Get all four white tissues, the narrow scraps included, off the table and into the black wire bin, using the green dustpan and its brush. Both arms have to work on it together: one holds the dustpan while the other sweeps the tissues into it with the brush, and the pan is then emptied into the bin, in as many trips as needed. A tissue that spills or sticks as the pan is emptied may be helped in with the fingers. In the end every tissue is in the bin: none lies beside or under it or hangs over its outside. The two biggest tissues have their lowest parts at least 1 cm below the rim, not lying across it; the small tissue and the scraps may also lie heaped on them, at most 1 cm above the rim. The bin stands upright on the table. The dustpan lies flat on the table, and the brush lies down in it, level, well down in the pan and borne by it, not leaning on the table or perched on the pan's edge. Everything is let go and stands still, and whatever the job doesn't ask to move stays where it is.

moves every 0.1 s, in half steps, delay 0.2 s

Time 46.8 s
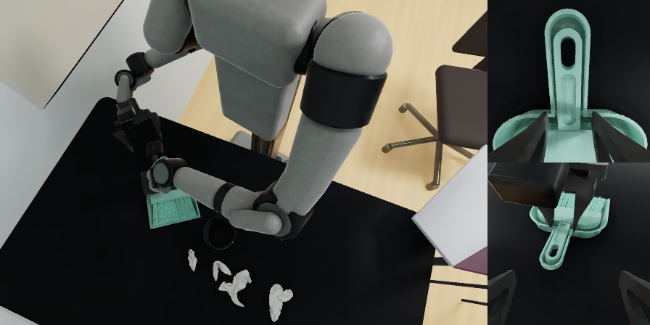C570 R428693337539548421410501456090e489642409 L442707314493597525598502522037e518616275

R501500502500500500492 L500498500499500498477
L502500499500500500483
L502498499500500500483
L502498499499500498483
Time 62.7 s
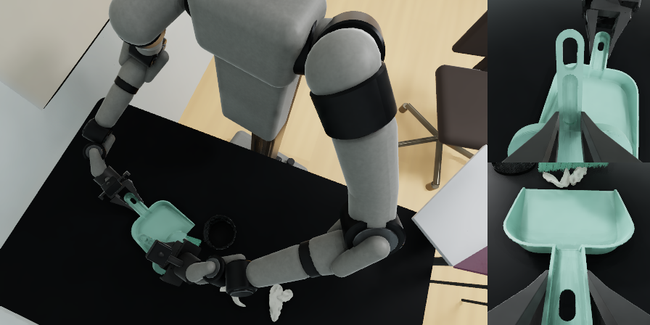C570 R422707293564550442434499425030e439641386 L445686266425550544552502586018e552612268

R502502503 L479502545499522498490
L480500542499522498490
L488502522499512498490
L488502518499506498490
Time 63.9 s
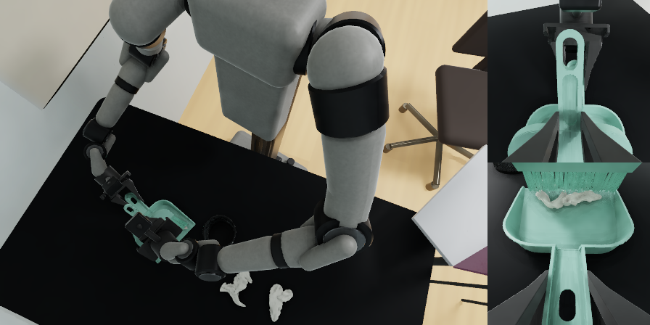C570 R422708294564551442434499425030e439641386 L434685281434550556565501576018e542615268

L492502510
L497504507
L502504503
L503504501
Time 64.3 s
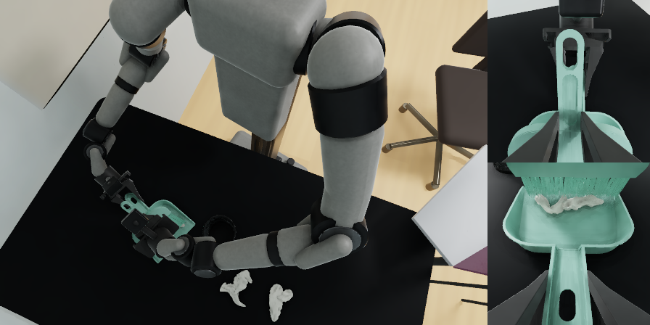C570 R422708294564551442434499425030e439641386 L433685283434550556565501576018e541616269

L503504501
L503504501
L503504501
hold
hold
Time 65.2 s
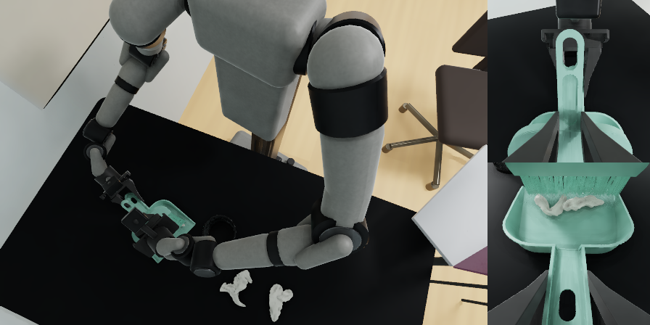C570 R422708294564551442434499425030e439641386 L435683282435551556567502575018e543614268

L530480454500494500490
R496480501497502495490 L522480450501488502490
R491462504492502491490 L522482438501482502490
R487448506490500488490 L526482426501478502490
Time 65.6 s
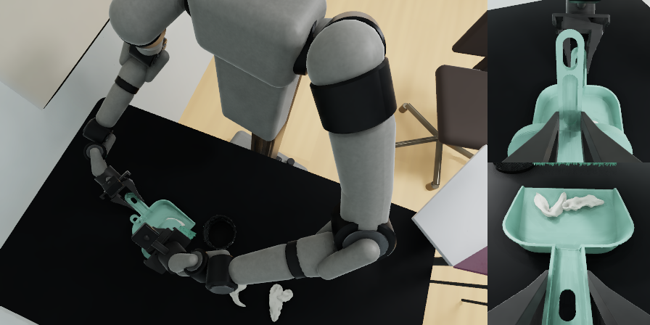C570 R422707294564550442433499426030e439641387 L442681272433553552562501578018e549609266

R489464502493500493490 L521490444498484501490
R492460498496498491490 L526488452499486503490
R493452500500498486490 L533486445501484504490
R487442502501498483490 L540484433499480503490
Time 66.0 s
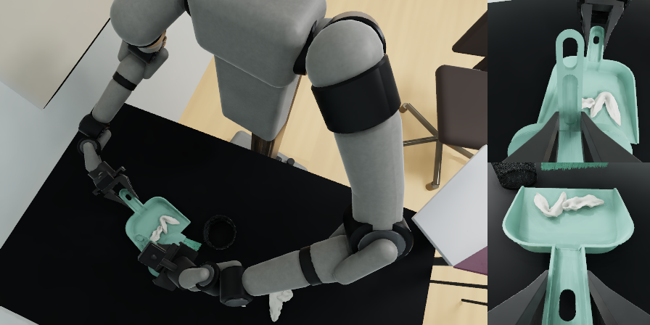C570 R420701295567544440432502426030e438640389 L447680262428553545554501584018e554606265

R492444505505496482490e466468517 L557492437500482500490
R504448509510494482490e463462520 L565494453501488502490
R505448508512492485490 L568492458501490502490e547486510
R502464503506496491490 L542494473500494500490
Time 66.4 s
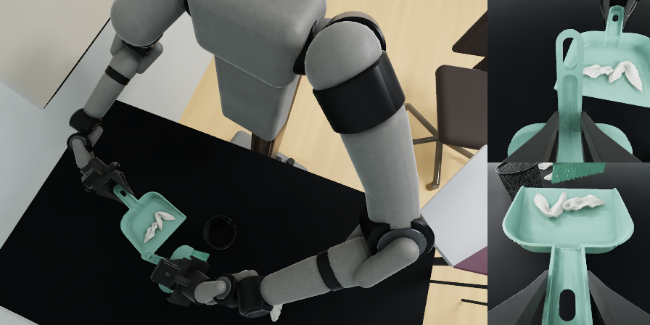C570 R419692297573538443434515426030e435637391 L456678251423552537545502590018e560604266

R517470511506494491490 L546496482503496501490
R533468517510492486490e475466524 L558494486
R542466525513488484490e470456527 L576496477501496502490
R525480517509492492490 L554498477
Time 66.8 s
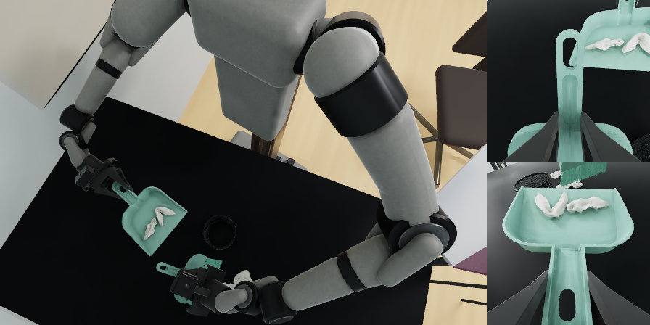C570 R423686299578535449439525425030e431632394 L466678248422551535542502591018e566602267

R526478514507494493490 L551496483
R538474518512494490490 L559490488501496502490
R546470523515492486490 L577494483
R547474517512492492490e477460515 L582498480500494500490
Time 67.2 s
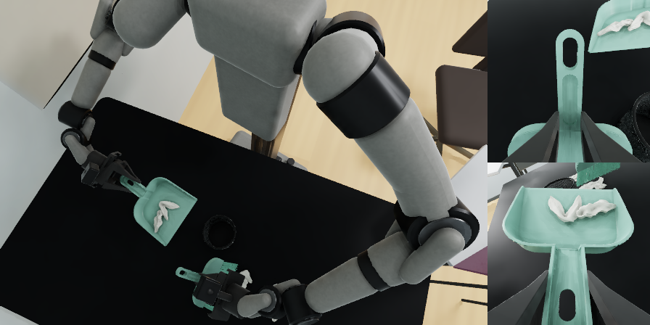C570 R430683304584534457446537424030e427626398 L477678244421552532539502592018e572598269

R550478510511490498490e476460511 L573498484
R548480507509490499490 L566500483502496499490
R531482504504494499490 L551498483
R529486500504496502490 L526494488
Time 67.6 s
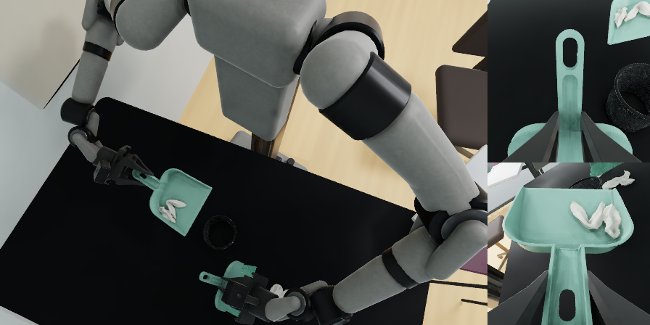C570 R439679307587535466452545424030e424621401 L491679242420552531537502593018e577595271

R531490499504496502490 L509492492
R529488498502496503490 L503492493
R524490496501496504490 L503492493
R519492497 L503492493
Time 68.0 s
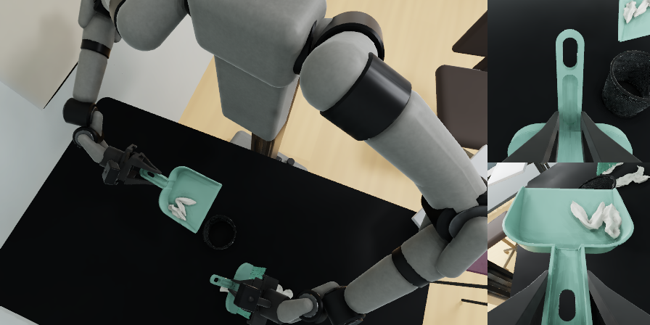C570 R445678307588537469454546424030e423619401 L494679241420552530536502593018e578593271

R516494499501498502490 L503492493
R516494499501498502490 L503494493
R516494499502496503490 L502498496
R518492498
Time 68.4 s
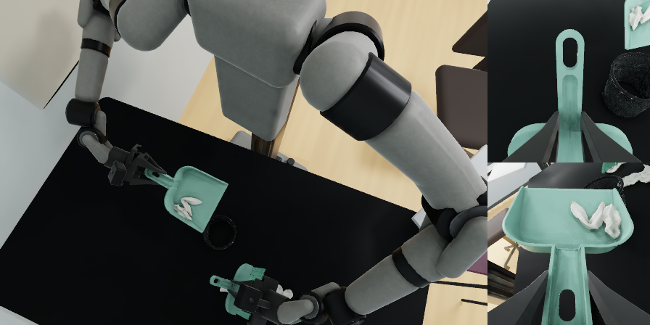C570 R448677307588539471454546424030e423618402 L494678241420552530536502593018e578593271

R509492496
R501492494
R498496497
R498496497
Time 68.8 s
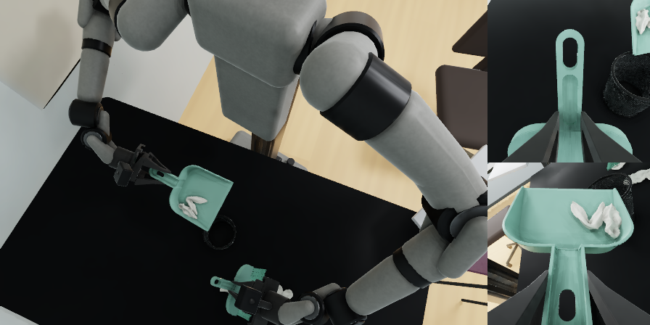C570 R451677307588539473455547424030e422618402 L494678240420552530536502593018e578593271

R498494497
R499494496
R498496497
R501496497
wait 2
R501478487505500511490
R502458475511500521490
R510446475515498526490
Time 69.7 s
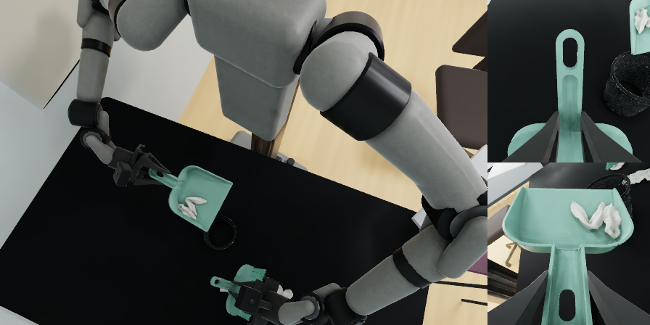C570 R451676306586543473453547425030e421616401 L494678240420552530536502593018e578593271

R513450480515498526490
R521458489515498523490
R520458487515500526490e473466465
R518458481514500529490e475472454
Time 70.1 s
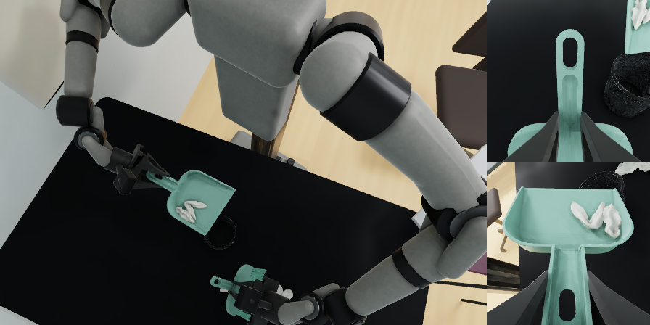C570 R454667303577560479446546430030e416610396 L494678240420552530536502593018e578593271

R519454478513498527490
R520454468510498527490
R522456469510498527490
R526456466509498528490e491494413
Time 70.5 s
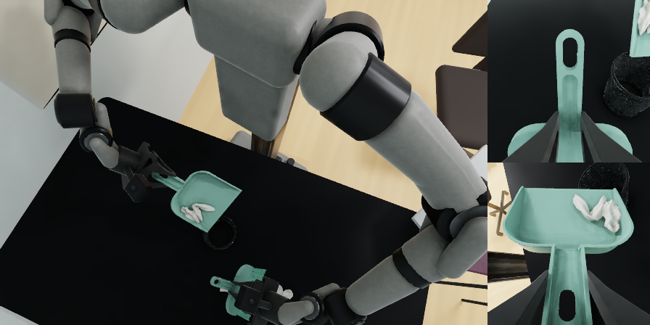C570 R458661301565575489437545436030e412606386 L494678240420552530536502593018e578593271

R530458466509498528490e496498402
R519470474504500514490
R507484481
R499498496
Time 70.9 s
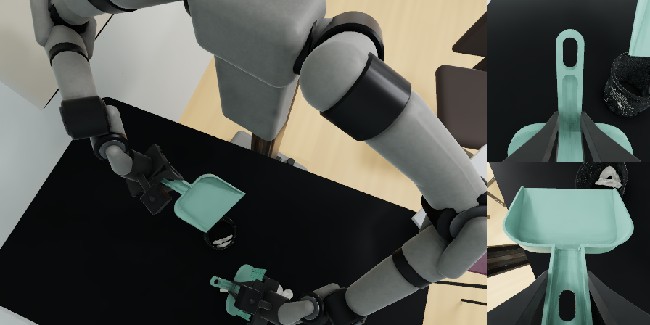C570 R464654296551586495431537438030e410605373 L494678240420552530536502593018e578593271

hold
hold
hold
hold
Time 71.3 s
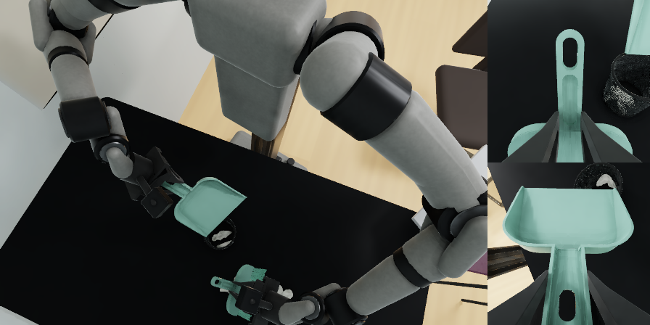C570 R463654295551586494431537438030e410605370 L494678240420552530536502593018e579593271

hold
hold
hold
R474510493488498496490
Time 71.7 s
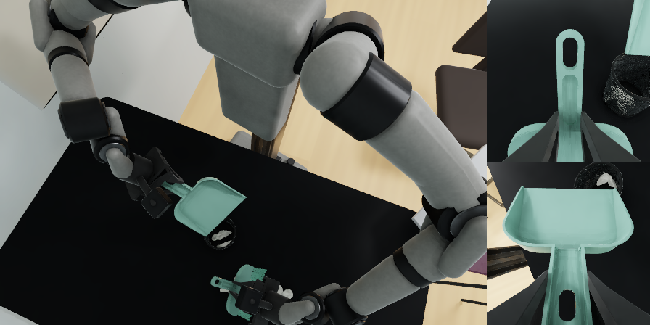C570 R463654295552585494431538438030e410604372 L494678240420552530536502593018e579593271

R447520484476494492490
R439526494483496496490e486438552
R438528497485496495490e491444541
R442520488476494492490
R439518490480496494490
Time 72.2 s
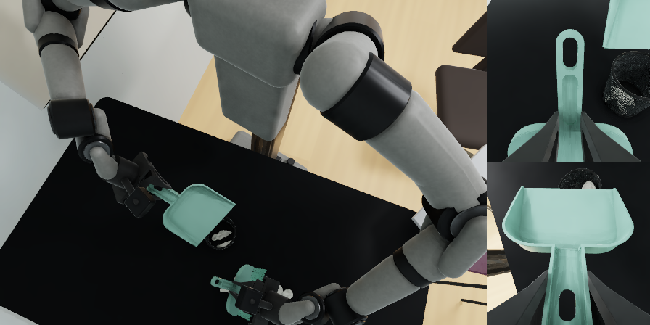C570 R455658291557580483435531430030e409598380 L494678240420552530536502593018e579593271

R445530500484496494490 L500510500
R448530493477492491490 L500522500501498502490
R446528494481496496490e500492512 L499526503
R454538499485496495490e503504505 L497522509
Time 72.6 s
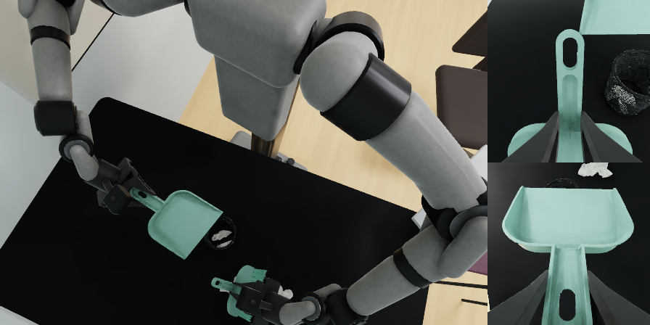C570 R442661287562573470439521424030e409595385 L495680239419552528535502594018e578595271

R453540490480496494490 L496518505
R448542486479498497490 L498518501
R463548491481498493490 L499518503
R467550490480496491490 L499518506
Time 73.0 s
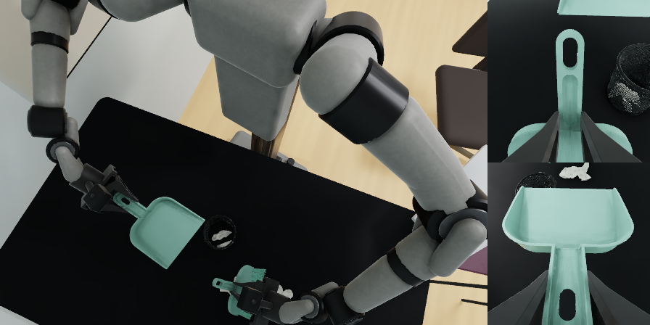C570 R431669285563567461439512422030e410599386 L495683239419551528534502594018e577598271

R464548488481498493490 L498516504
R480556491485498495490 L476510511
R495564492487496494490 L454504518
R502560496490496495490 L451502520500500500490
